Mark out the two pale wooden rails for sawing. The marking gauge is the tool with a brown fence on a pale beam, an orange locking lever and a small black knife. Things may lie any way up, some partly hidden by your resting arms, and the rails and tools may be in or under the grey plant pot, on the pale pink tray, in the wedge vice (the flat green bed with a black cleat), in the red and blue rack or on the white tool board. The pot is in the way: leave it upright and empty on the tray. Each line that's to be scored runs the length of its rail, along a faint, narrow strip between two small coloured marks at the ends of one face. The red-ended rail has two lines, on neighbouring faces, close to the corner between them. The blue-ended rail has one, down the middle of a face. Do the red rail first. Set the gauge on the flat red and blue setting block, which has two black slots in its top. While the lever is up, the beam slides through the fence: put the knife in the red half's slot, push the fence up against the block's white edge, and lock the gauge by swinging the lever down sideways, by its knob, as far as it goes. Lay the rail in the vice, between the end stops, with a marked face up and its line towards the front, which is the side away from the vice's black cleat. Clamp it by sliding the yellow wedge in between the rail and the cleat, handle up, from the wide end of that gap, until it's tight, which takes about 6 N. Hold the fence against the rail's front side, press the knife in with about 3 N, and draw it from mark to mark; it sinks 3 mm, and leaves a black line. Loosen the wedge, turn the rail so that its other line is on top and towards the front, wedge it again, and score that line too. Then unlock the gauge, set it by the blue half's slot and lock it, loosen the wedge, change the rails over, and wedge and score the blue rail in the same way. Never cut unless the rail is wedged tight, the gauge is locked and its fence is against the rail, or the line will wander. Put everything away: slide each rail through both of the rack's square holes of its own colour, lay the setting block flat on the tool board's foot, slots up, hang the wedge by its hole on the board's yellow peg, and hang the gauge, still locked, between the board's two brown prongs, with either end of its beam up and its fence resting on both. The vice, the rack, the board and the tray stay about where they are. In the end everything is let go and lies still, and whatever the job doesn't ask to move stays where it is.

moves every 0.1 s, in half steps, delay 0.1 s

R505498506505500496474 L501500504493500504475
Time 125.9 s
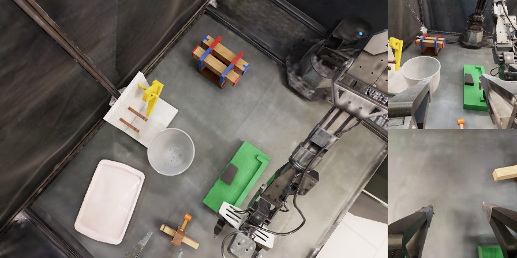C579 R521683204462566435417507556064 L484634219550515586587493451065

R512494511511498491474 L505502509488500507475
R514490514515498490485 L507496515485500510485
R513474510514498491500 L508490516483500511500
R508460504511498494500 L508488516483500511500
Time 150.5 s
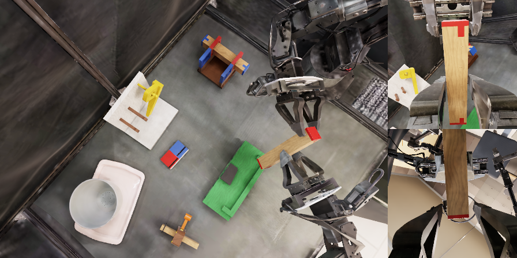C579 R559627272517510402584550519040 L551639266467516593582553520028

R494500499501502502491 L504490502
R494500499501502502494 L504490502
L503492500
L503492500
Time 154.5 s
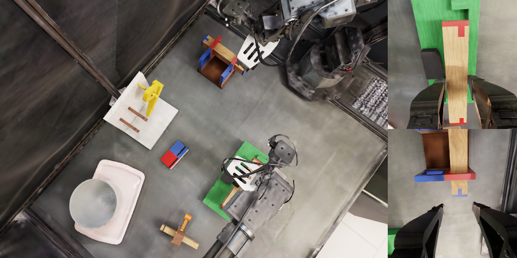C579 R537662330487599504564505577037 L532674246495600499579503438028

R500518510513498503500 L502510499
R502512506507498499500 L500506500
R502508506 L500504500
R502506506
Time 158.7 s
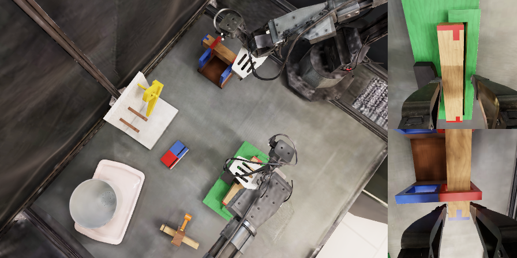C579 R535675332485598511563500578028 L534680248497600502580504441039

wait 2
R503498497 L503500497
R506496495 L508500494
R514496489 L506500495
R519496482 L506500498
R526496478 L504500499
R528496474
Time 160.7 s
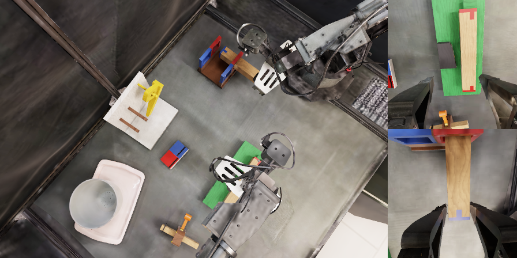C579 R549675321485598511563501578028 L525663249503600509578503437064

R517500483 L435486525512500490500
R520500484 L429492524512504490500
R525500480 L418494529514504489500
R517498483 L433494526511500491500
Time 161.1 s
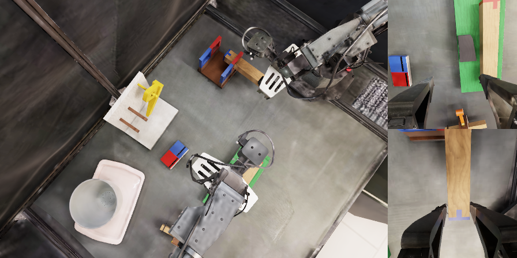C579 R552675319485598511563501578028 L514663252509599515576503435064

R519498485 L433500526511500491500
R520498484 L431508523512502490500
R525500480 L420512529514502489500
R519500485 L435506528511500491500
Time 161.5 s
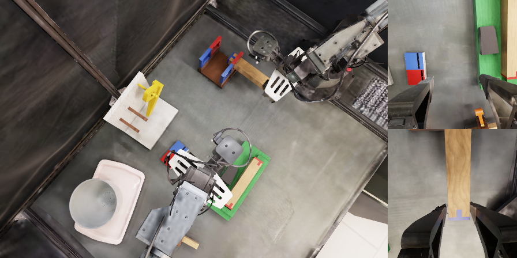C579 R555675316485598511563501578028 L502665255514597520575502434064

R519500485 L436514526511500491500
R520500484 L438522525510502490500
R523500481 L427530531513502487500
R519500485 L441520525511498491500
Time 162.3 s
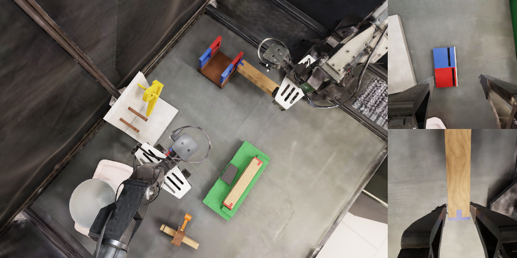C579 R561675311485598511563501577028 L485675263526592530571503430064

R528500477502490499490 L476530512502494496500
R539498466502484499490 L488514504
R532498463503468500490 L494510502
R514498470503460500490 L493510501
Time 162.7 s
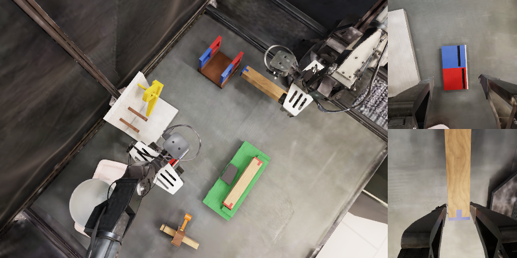C579 R566675307484598510558501582028 L482679265528590533572502431064

R494498479503456500490 L493508501
R482496481500454500490 L494504502
R472494482500454500490 L494504502
R466494484500458500490 L496502501
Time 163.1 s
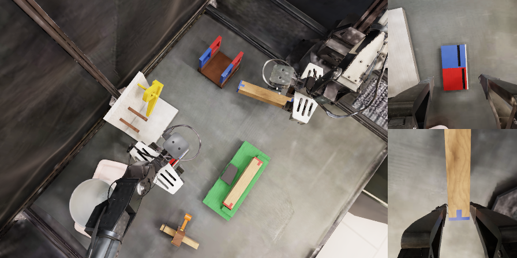C579 R565675304482598507532500595028 L482680265528590532572502431064

R459494482498458501490
R456492481497458503490
R452492482497458503490
R449492482496460501490
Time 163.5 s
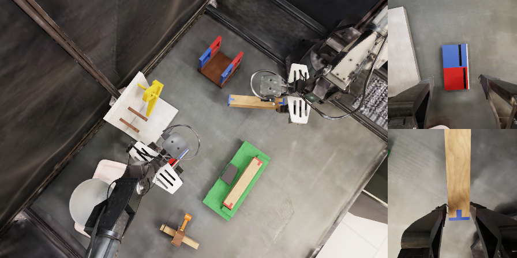C579 R559676303481598502505499600028 L482680265528590532572502431064

R448494483497460500490
R445494483496458501490
R445494483496458501490
R446494485496460501490
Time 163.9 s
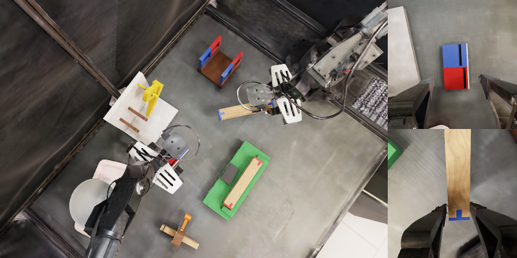C579 R551677302483598498476498597028 L482680265528590532572502431064

R445496483496460501490
R443498484495460504490
R445500486495460504490
R447502486494460502490
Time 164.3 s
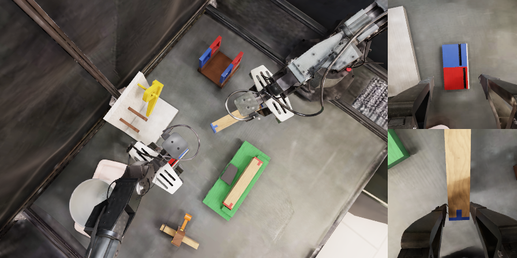C579 R544678302485599493450498587028 L482680265528590532572502431064

R463498486494474502490
R467500488494478502490
R467502485495476504490
R467502485497476503490
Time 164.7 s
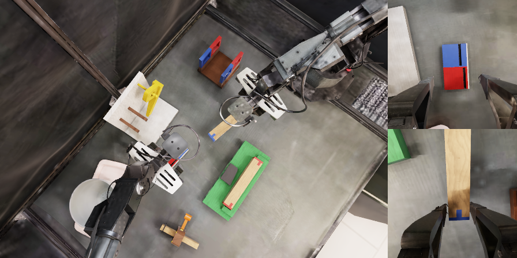C579 R539680302487599489434499575028 L482680265528590532572502431064

R474498487497486503490
R480498488494490502490
R481500487494488502490
R480502488495486504490
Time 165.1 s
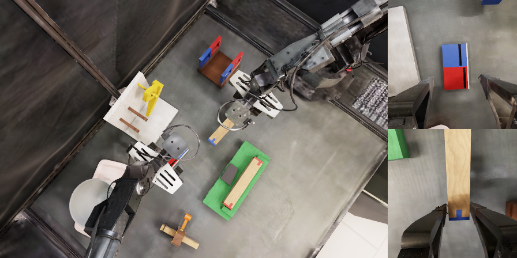C579 R536682301489599488426500567028 L482680265528590532572502431064

R480502488497484503490
R480502488495484504490
R483500488495490504490
R486496489
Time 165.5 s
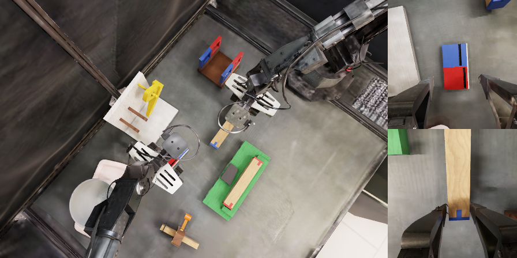C579 R535684301490599486419500559028 L482680265528590532572502431064

R490492488
R491490489
R491490489
R491490489
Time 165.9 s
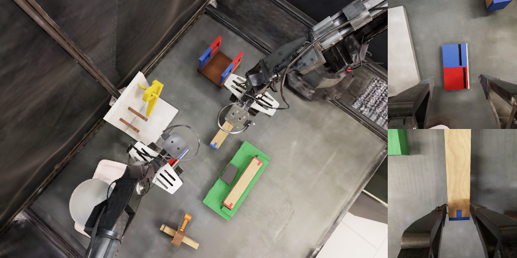C579 R534685301490598486419500558028 L482680265528590532572502431064

R492492491
R494494492
R496496495
R497498497
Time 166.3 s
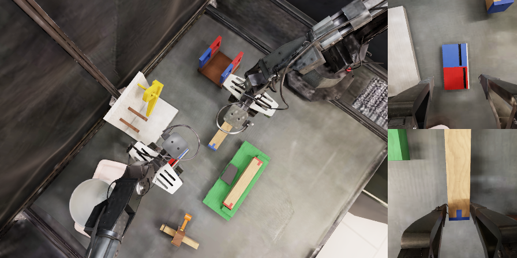C579 R533684300489598485419500559028 L482680265528590532572502431064

hold
hold
R500506500502502499490 L505518506
R500514500 L510530512
R502518499 L513538513
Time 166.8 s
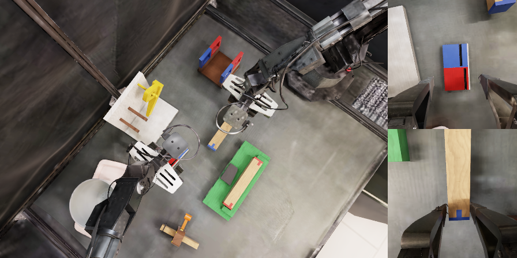C579 R533684300489598485419500559028 L482682266528591532573502431064

R502514499 L513522513
R503510500 L514516511
R506510501 L519512513
R507510502 L520512512
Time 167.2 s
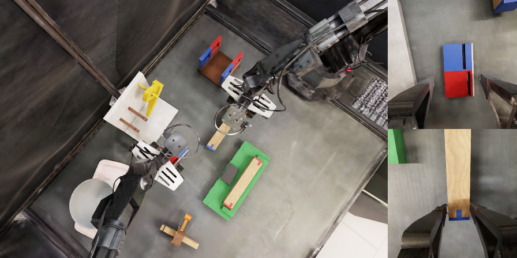C579 R532685300488598485419499559028 L482687267527591532573502432064

R507510502 L520510512
R507510502 L517508512
R510512502 L517506512
R510514502 L514502511
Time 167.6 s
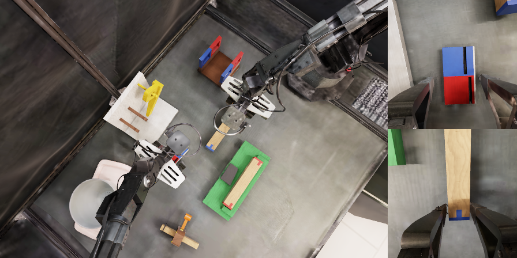C579 R532686300488598485419499559028 L483690268527591532573502432064

R510518502 L514502507
R511516504 L513502503502502499489
R514514504 L511502501502502499489
R514512504 L512502498500502500493
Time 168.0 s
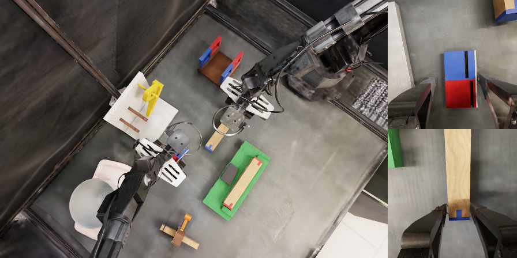C579 R531687299488598485420499559028 L483690269528590533573502432057

R514510504 L507502499
R514510504 L506502498
R514508504 L507500499
R510506502 L507502499500500500460
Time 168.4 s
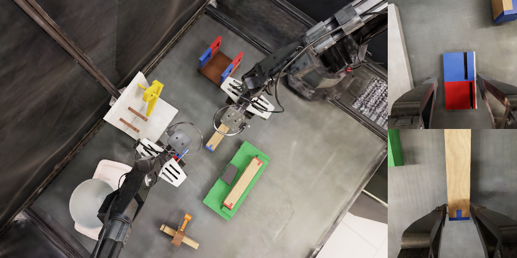C579 R532687300488598485420499559028 L484690269528590533573502432054

R506504501 L507502499500500500460
L502502499500500500460
L503500500500500500460
L502502499500500500460
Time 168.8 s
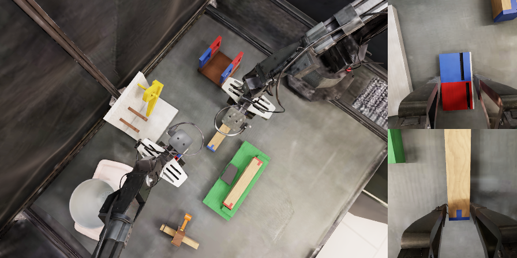C579 R533688300489598485419500559028 L484690269528590533573502432044

R500500500499502498515
R500500500499500498515
R498500501500500500513
hold
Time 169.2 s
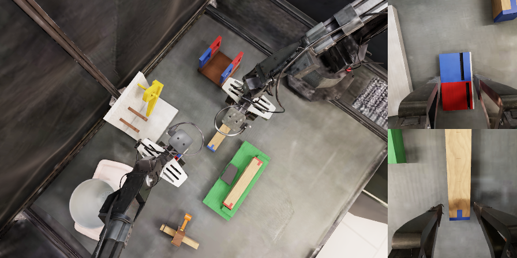C579 R533688299489598485419500559041 L484690269528590533573502432044

hold
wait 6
L503472497
L503440497
L502440499
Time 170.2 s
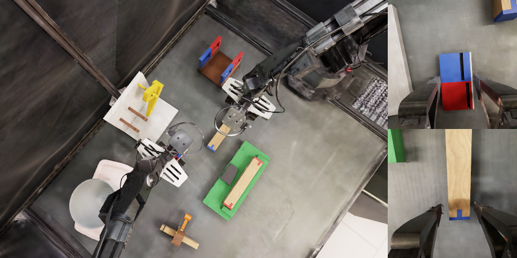C579 R533688300489598485419500559041 L484690268527591532573502432044

L508418506
L513398510507504496490
L519384510509506498490
L526382507509506498490
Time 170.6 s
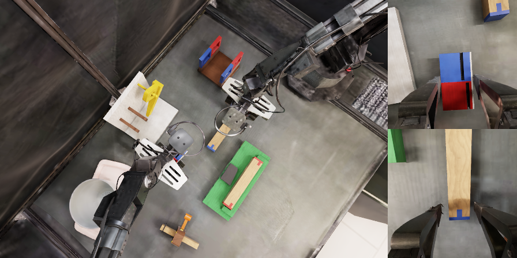C579 R533688300489598485419500559041 L484681267527592529572501431044

L534384503509508498490
L540386501509508495490
L531408503509506495490
L541414500507506496490
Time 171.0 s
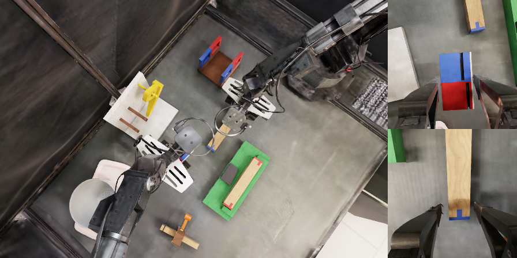C579 R533688300489598485419500559041 L489668266528592528569501428044

L550414495509508498490
L562406491509510498490
L552418494509508495490
L555426494509508495490
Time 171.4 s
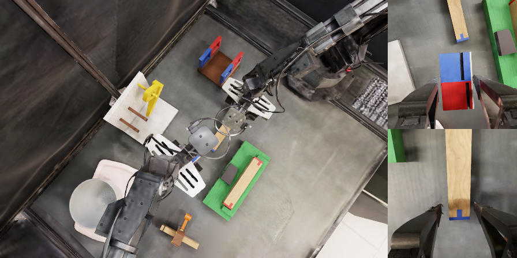C579 R533688300489598485419500559041 L497660264529592526566501425044

L562430491509508495490
L575426488509510495490
L564436489507510496490
L565448488507510496490
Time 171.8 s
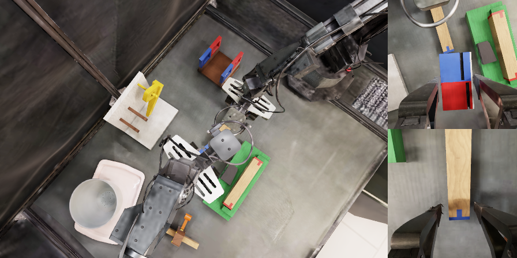C579 R533688300489598485419500559041 L507653262530592526562502421044

L568456488506508495490
L580462487505510496490
L565468488503508497490
R504480502 L567476487503508497490
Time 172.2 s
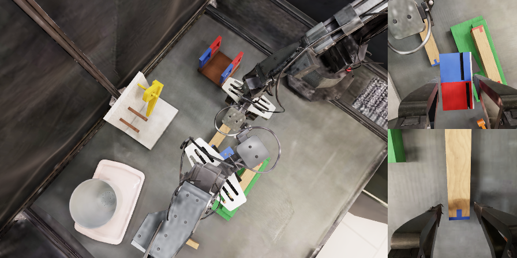C579 R533688300489598485419500559041 L518649259532591525558502418044

R505460506 L570480487505508496490
R502446506 L581480485505510496490
R499456506 L567480487505508496490
R493462504505510506520 L567486487505508496490
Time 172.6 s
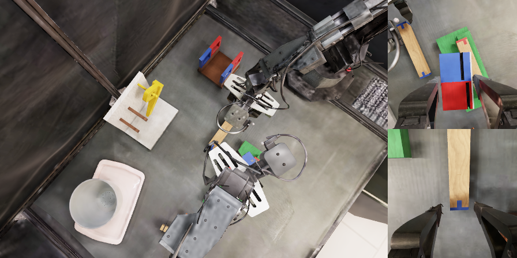C579 R534683301490598485419501559041 L529650256533592523553502415044

R484460500510516512520 L571490489505508496490
R482456497514516514511 L581494488505510496490
R486464493510508512500 L565488488505508496490
R481468492510508512500 L564496487505508496490
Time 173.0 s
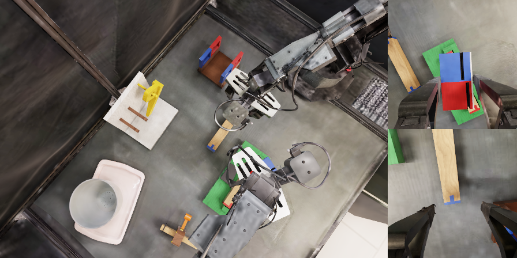C579 R532677302484598492426493567061 L540653253533592522549503413044

R471468490513512513500 L565502491506508495490
R466464487515516516500 L576510489505510493490
R474474487513510513500 L562500491505508493490
R471476487513510513500 L559504490505508493490
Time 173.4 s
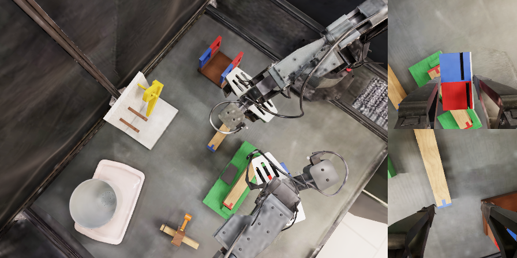C579 R528672301477597502434483573061 L551658250534592520544503410044

R464474488513514513500 L559514493505506493490
R459470485515516516500 L565526494505508493490
R469478487512510511500 L552510494503506495490
R466478487512508511500 L547514495505506493490
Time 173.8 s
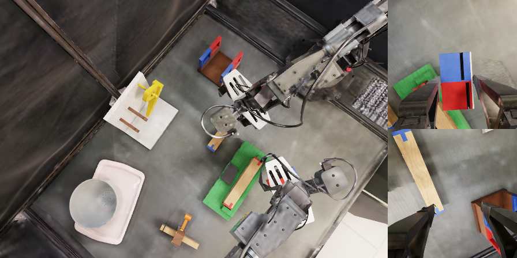C579 R523668300471595512443473578061 L559666248535592518540503408044

R459474487514512514500 L546524499505506493490
R455470483515516516500 L547540498505508493490
R466476484513510513500 L540520498505508493490
R465476485513512513500 L534520501505506493490
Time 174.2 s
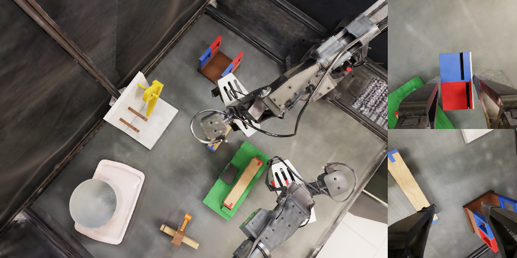C579 R516665298467592522452464580061 L565677247535592517537503407044

R457474486514514514500 L528530503505506493490
R452470482515516516500 L528546503505508493490
R462474485510512512500 L523530502505506493490
R452470482515516516500 L514508499503502495490
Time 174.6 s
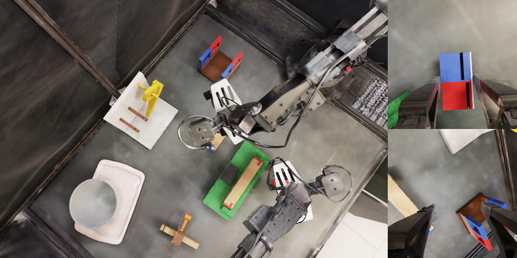C579 R510662297464587533462454581061 L568687247537592516534503406044

R437464479519524520500 L510484500
R452470482515516519500 L508476501
R449468485517518517500 L506478501
R436462482521524522500 L506478501
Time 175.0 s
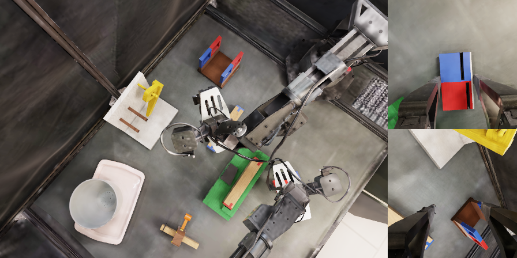C579 R501658295462581545476444580061 L569689247537591517533504406044

R425460481524528527500 L506478501
R424456482524530527500 L506478501
R426460485524530527500 L506478501
R433462488524530527500 L506480501
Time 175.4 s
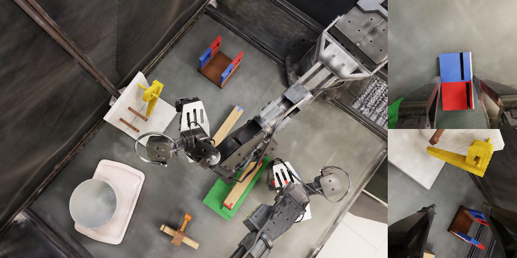C579 R489654292463569562496432573061 L569689247537591517533504406044

R454466494516520520500 L504480502
R460468499514518520500 L504482502
R461468503514518520500 L503486503
R462470508514520520500 L501494502
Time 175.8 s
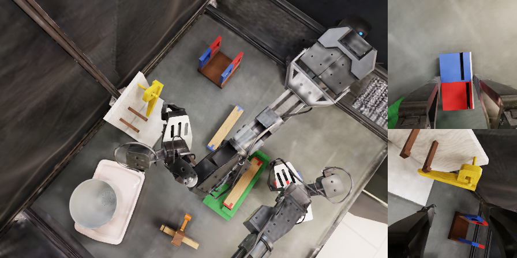C579 R481652290466558574511424564061 L570687247538591517533504406044

R471470508510516518500
R478474511510514518500
R482476510508512516500
R483476511510512515500
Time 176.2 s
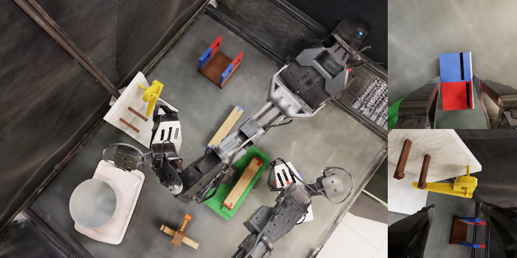C579 R476652291469550581521421558061 L570687247539591517533504406044

R483476514508512516500
R483476514508514516500
R485476513508512516500
R490474510506508513500
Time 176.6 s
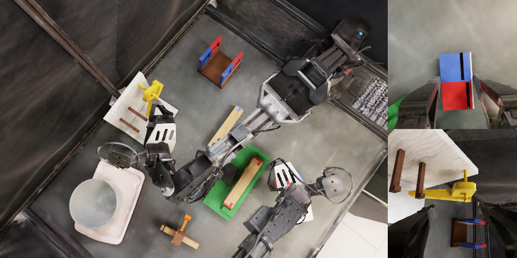C579 R473652293472545585529419552061 L570687246538591517533504406044

R495472507503504510500
R497472503500502510500
R497472503499502508500
R497474503499502508500
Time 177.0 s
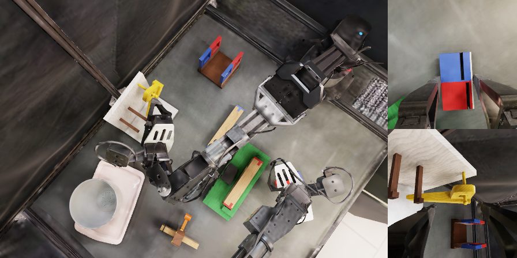C579 R473652294473543586531419550061 L570687247539591517533504406044

R498474504501502507500
R498478501499500506500
R500482500
R498486501
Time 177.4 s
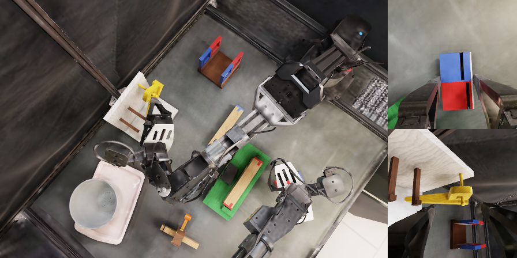C579 R472651294473542587532419549061 L570687247539591517533504406044

R501484502
R500488500
R500494500
hold
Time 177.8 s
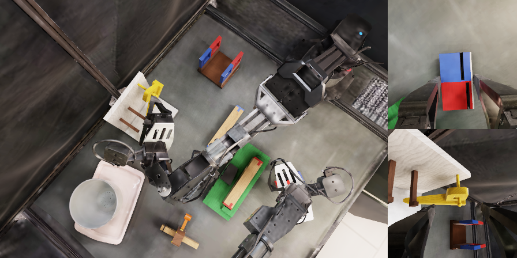C579 R472649294473542587534420549061 L570687247539591517533504406044

hold
R497506515 L500508500
R494512531 L500512500498500501490
R494516536 L500516500
R494518536 L499518498
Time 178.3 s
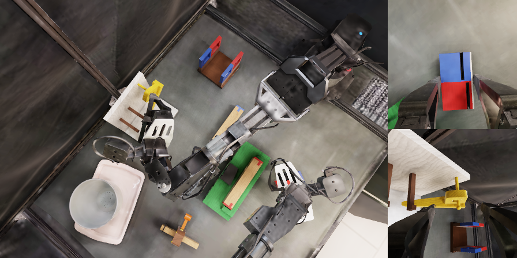C579 R472649296472542586535421550061 L570686247539590518533504406044

R496520527 L497524497
R498518520 L496526498
R500514513 L496526498
R500514513 L496530495
